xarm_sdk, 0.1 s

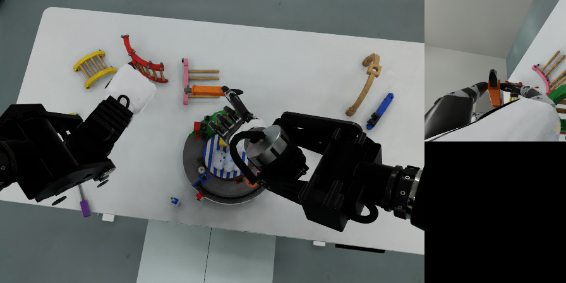R 478 5 168, 90 42 -11, -1 -23 -97, 14, tips -25 137 200, -32 171 214, -39 127 163, -60 130 156, -82 134 150. L 445 198 121, -1 14 -99, 93 -36 -6, 30, tips 28 114 189, 30 180 200, 37 127 148, 58 132 142, 80 136 135. Camera 184 -1 773, 29 4 -96, 9 -100 -1
right.set_servo_cartesian([477.8, 5.2, 168.1, -96.2, -11.9, -64.0])
right.set_gripper_position(130)
right.move_thumb(-25.2, 137.2, 199.6)
right.move_index(-32.5, 170.8, 213.8)
right.move_middle(-39.0, 127.4, 163.1)
right.move_ring(-60.3, 130.3, 156.1)
right.move_little(-81.6, 133.8, 150.4)
left.set_servo_cartesian([445.0, 198.0, 121.1, -176.5, -7.0, 68.3])
left.set_gripper_position(279)
left.move_thumb(28.0, 113.8, 189.3)
left.move_index(30.1, 179.7, 199.9)
left.move_middle(36.9, 127.0, 148.2)
left.move_ring(58.4, 132.0, 141.5)
left.move_little(79.6, 136.0, 134.9)

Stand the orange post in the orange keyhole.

right.set_servo_cartesian([491.4, 3.9, 171.9, -91.8, -12.4, -63.8])
right.set_gripper_position(0)
right.move_thumb(-25.2, 137.0, 199.7)
right.move_index(-32.5, 170.9, 213.8)
right.move_middle(-38.9, 127.4, 163.0)
left.set_servo_cartesian([445.0, 198.2, 121.1, -176.5, -7.0, 68.3])
left.set_gripper_position(329)
left.move_thumb(28.1, 114.6, 189.2)
left.move_index(30.1, 179.4, 199.9)
left.move_middle(36.9, 127.0, 148.1)
